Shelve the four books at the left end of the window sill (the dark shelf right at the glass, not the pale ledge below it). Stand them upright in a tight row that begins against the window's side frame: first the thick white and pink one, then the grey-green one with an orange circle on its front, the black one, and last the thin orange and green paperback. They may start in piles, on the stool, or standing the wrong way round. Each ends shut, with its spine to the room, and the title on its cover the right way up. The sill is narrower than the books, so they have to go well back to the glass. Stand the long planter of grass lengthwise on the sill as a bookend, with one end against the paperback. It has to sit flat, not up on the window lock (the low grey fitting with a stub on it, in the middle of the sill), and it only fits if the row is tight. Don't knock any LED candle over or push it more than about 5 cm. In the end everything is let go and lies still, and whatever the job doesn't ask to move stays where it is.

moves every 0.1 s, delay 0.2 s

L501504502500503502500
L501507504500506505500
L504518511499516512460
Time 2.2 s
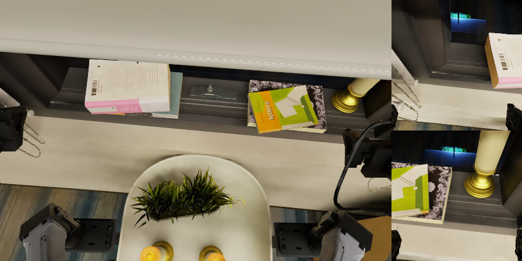C565 R586622299502553585600497500094 L408602301496555583600501504094

L506525517500526519460
L509531526501536527471
L510533532503543531491
L512532537506547534495
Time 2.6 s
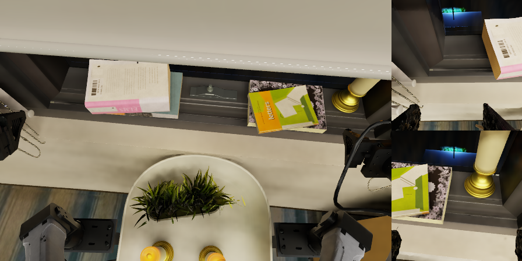C565 R586622299502553585600497500094 L409609304502559581599510490053

L512531538508549535500
L514527539511550536500
L515524540512550537500
L515517541512549537500
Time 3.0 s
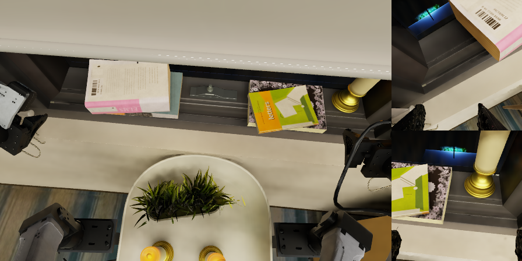C565 R586622299502553585600497500094 L412623314520565573579534449047

L515513542511547538500
L512506542511540536500
L510497543512534533500
L506497536511523525500
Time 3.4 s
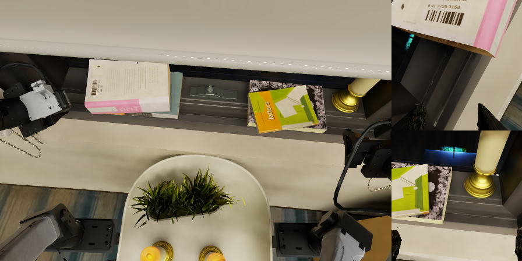C565 R586622299502553585600497500094 L419633325533572561532553421047

L504501529508514517500
L501501519506507510500
L501498515505504506500
L500495511505502504500
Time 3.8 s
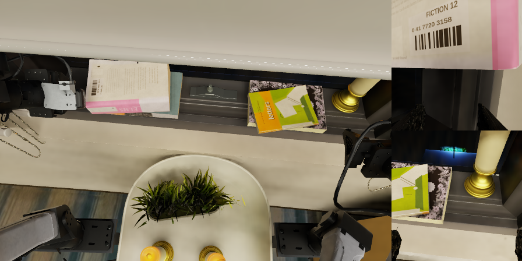C565 R586622299502553585600497500094 L422636334531575558500561421047

L501494508504502502500
L501495506503502501500
L501496505502502501500
L501496505
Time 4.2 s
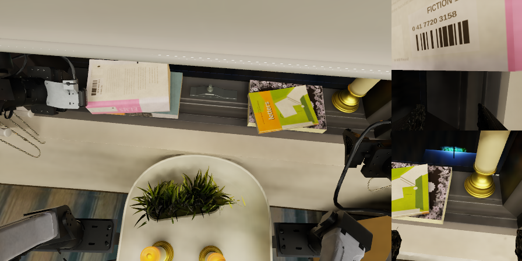C565 R586622299502553585600497500094 L422636336530575559497563422047

L501496505
L501495504
L502494504
L501495503
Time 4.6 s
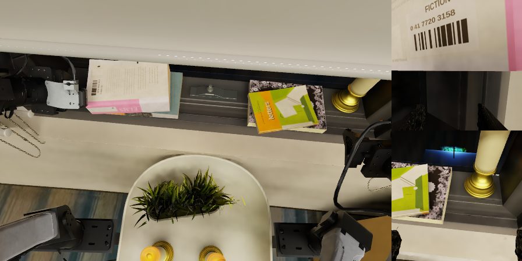C565 R586622299502553585600497500094 L422636337530575559496563422047

L501497502
hold
hold
hold
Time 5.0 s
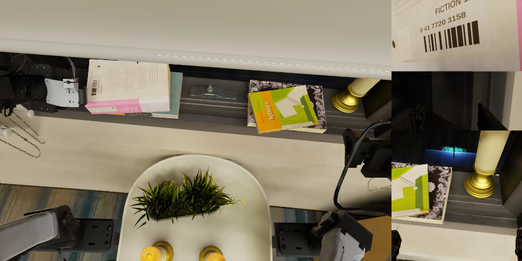C565 R586622299502553585600497500094 L422635338530574560495564423047

hold
L502501500
L504502501
L509503502
L513505503
L516506504
L516508503499496499500
L514509502498495499500
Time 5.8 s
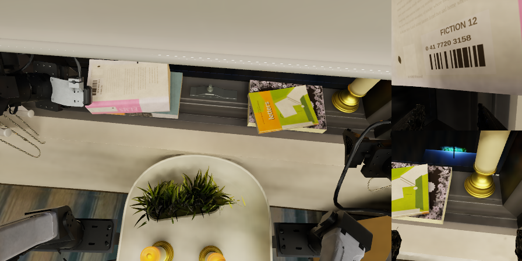C565 R586622299502553585600497500094 L426634339532573560491565425047

L513510501497494499500
L513511500496494498500
L519511499497496497500
L522510499497498496500
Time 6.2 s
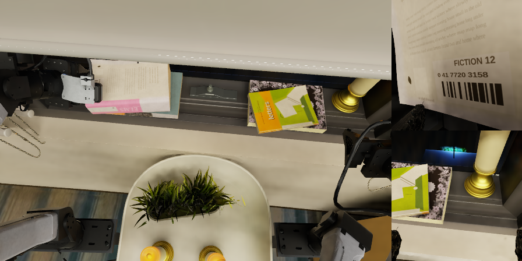C565 R586622299502553585600497500094 L431634341529573562491566426047

L523510499497498496500
L523510499497497495500
L524509498497497495500
L525509498497497495500
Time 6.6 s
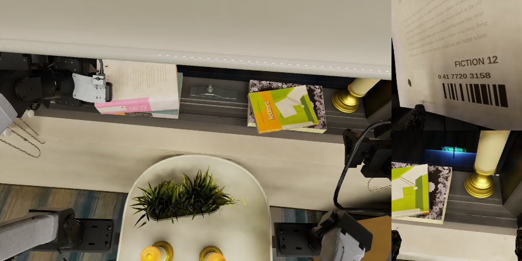C565 R586622299502553585600497500094 L436634341528574561490566425047

L525509498497497496500
L524508498498497496500
L525507499498497496500
L524506499498497495500
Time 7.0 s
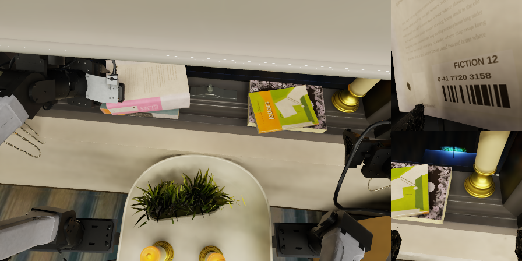C565 R586622299502553585600497500094 L443635341528574561490565425047

L523505500499497495500
L519503501499497495500
L516503501499498495500
L511503502499498495500
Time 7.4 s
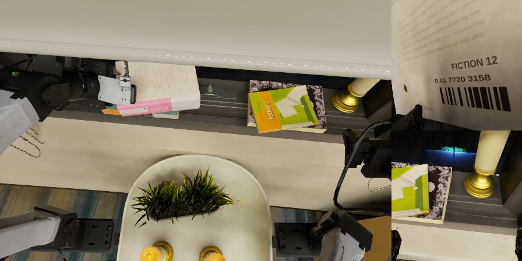C565 R586622299502553585600497500094 L449635340528575560490565424047

L509503502499498495500
L509503501499498495500
L509503501499498495500
L509503501499499495500
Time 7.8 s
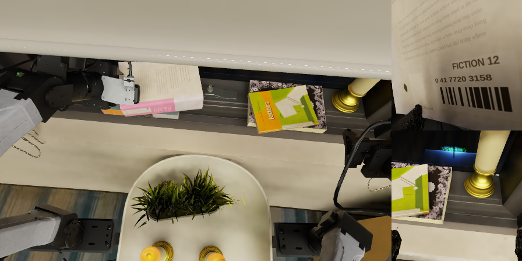C565 R586622299502553585600497500094 L450636340527575561491565424047

L509503501499499495500
L508503501499499496500
L506503500499500497500
L504502499
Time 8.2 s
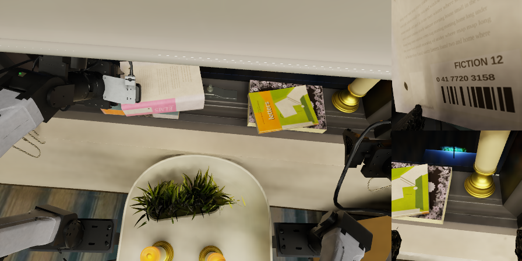C565 R586622299502553585600497500094 L451636341527574561493565424047

L502502498
L501502498
L501502498
L501502498
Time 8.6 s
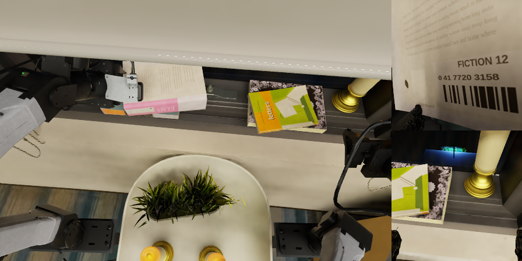C565 R586622299502553585600497500094 L452636341528574561495565424047

L501502498
L500502498
L500502498
L499502498
L499502498
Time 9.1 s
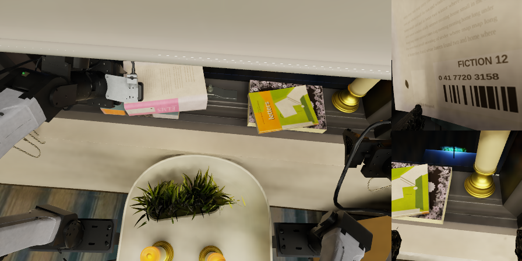C565 R586622299502553585600497500094 L452636341529574561495565424047

L499502498
L497501497
L494499496
L487493491
L481487486
L476484473500500501500
L472482462502498502500
L481491452507496504500
